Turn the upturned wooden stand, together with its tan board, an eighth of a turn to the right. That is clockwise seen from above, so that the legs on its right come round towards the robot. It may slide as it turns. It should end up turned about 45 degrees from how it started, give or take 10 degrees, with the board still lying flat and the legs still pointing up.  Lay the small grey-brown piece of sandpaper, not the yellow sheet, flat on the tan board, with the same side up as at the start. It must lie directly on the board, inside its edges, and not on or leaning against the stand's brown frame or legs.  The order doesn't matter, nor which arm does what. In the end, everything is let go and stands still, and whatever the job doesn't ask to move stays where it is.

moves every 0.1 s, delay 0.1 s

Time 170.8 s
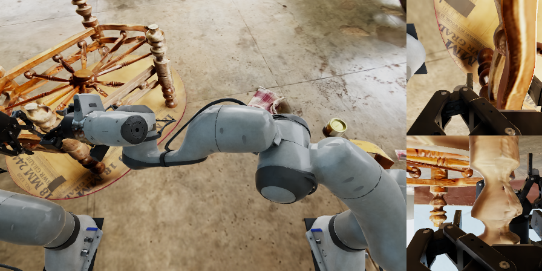C559 R380638342410534527471500404083e545617305 L356665339525597501504498600066e354591219

hold
hold
hold
hold
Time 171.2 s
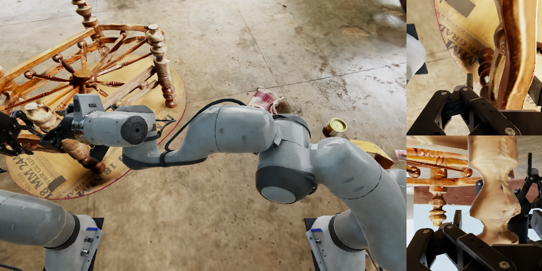C559 R380638341410534527472500404083e545616305 L356665339525597501504498600066e354591219

hold
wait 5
R508497498 L498492500
R516494496 L496484500
R527490493 L494473499
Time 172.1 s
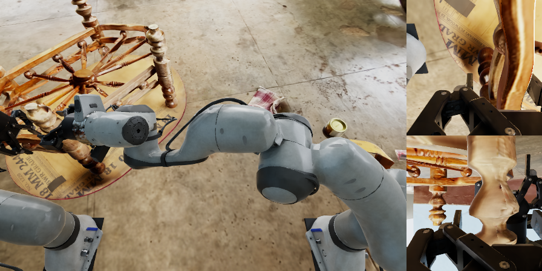C559 R382637341410533527472500404083e546611302 L355662339525597501504498600066e354591219

R531489490 L493468499
R533491488 L493468499
R530492489 L493472499
R520496492 L496482499
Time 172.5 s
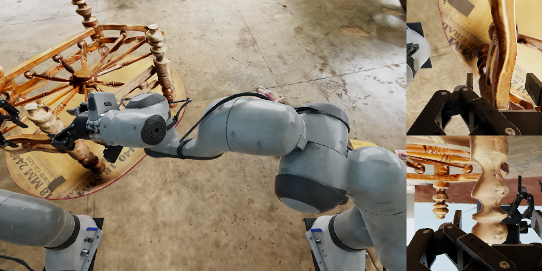C559 R395632337410533527472500404083e552597294 L352650339525597501504498600066e354591219

R515497493 L497489500
R513497495 L499493500
R514496495 L499494500
R512496495 L498494500
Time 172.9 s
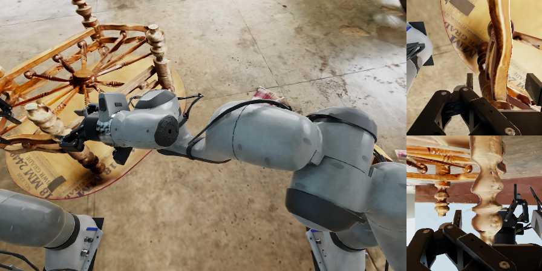C559 R402630335410533527472500404083e555591287 L351646339525597501505498600066e353591220

R508498495e507492495 L498496500
R506499496e506493497 L499498500
R506500496
R505499496
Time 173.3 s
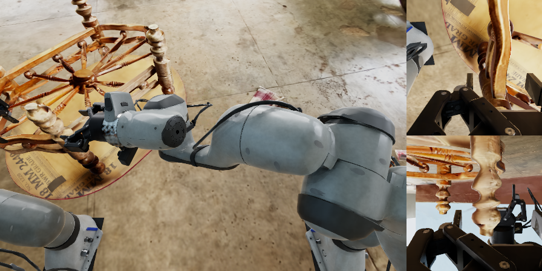C559 R405629334410534527471500404083e557587284 L351645339525597501504498600066e353590220

R506497497
R505499497
R502500497
hold
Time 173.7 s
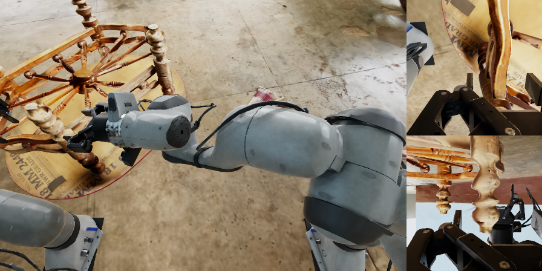C559 R407628334410534527471500404083e559586282 L351645339525597501505498600066e353590220

R499501499
R499501499
R499501498
R499501498
